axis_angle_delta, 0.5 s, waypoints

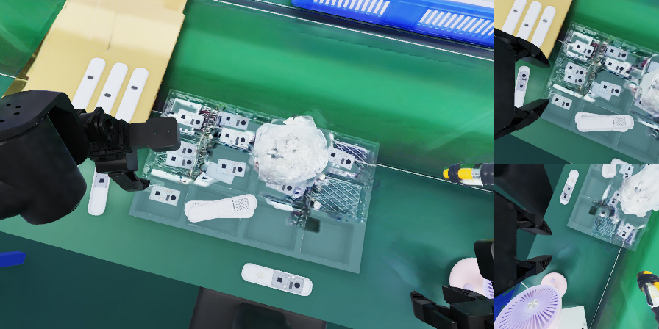R 215 -222 134, 16 7 -98, 37 -93 0, 49. L 328 361 74, 9 -5 -99, -94 -34 -7, 75. Camera 210 111 692, 27 6 -96, 25 -97 1

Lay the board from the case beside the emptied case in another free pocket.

right rotation: 0.46 -0.26 0.85 0.1; gripper: 4.9
left position: -3.5 11.2 -3.8; rotation: 0.30 0.52 -0.80 9.4; gripper: 7.6
